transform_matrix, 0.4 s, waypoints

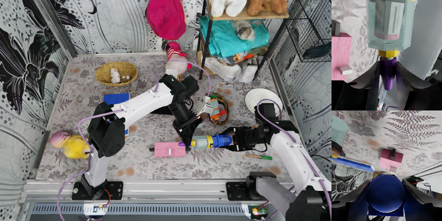R 174 -195 101, 20 50 -84, -96 -8 -27, 42. L 156 -52 143, -52 -48 -71, -68 -27 68, 21. Camera -117 6 852, 50 3 -86, 1 -100 -3
right matrix: 0.198 -0.960 0.196 0.174 -0.863 -0.077 0.499 -0.195 -0.464 -0.268 -0.844 0.101; gripper: 0.042
left matrix: 0.516 -0.683 -0.517 0.156 -0.835 -0.266 -0.482 -0.052 0.192 0.681 -0.707 0.143; gripper: 0.021

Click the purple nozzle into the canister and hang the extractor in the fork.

right matrix: 0.194 -0.961 0.199 0.175 -0.869 -0.074 0.489 -0.196 -0.455 -0.268 -0.850 0.101; gripper: 0.000
left matrix: 0.516 -0.682 -0.518 0.156 -0.837 -0.272 -0.475 -0.053 0.183 0.679 -0.711 0.142; gripper: 0.000
